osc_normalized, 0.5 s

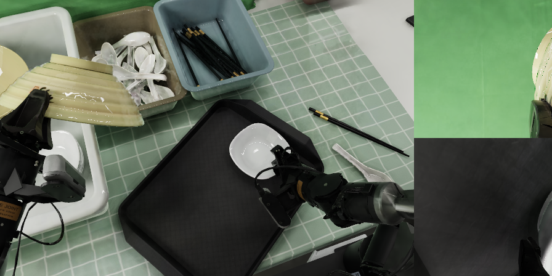R 225 -219 40, 59 0 -81, 74 39 55, 27. L 313 152 355, 87 -49 6, 6 -2 -100, 4. Camera 7 21 749, 43 -14 -89, -31 -95 0

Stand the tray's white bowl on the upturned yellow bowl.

[-0.002, 0.002, 0.000, 0.000, 0.000, 0.000, 0.45, 0.000, 0.000, 0.000, 0.000, 0.000, 0.000, 1.00]
